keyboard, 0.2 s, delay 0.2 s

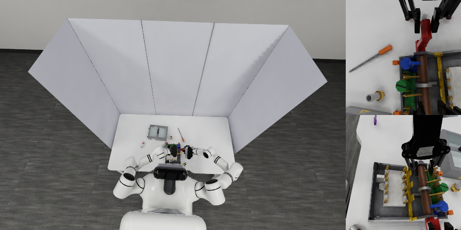R 121 1387 430, -48 82 32, 5 -34 94, 22. L -10 1415 439, 21 91 36, -2 37 -93, 29. Camera 1504, 1 87 50, 100 -1 0

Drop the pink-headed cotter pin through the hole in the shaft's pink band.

R> d7 r14 s4 i2 q3 l7 z5 L> a18 r6 s25 k2 e1 l9 x1
